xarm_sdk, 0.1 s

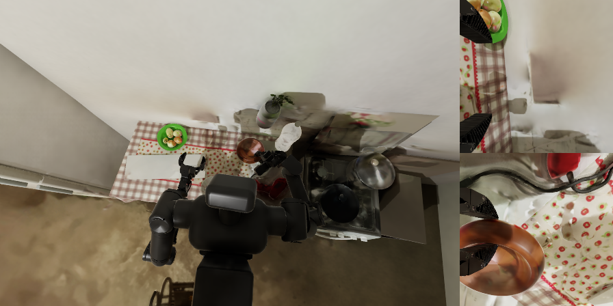R 389 -165 94, 28 31 -91, 62 66 42, 40. L 365 240 154, 95 -12 -28, -14 -99 -3, 105. Camera -3 5 1350, 31 2 -95, 8 -100 1
right.set_servo_cartesian([388.8, -165.2, 94.3, 155.3, -0.5, 137.1])
right.set_gripper_position(323)
left.set_servo_cartesian([365.2, 239.8, 154.0, -173.3, -73.3, -14.3])
left.set_gripper_position(850)

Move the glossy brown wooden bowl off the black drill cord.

right.set_servo_cartesian([415.7, -164.0, 69.5, 154.9, -0.3, 134.7])
right.set_gripper_position(0)
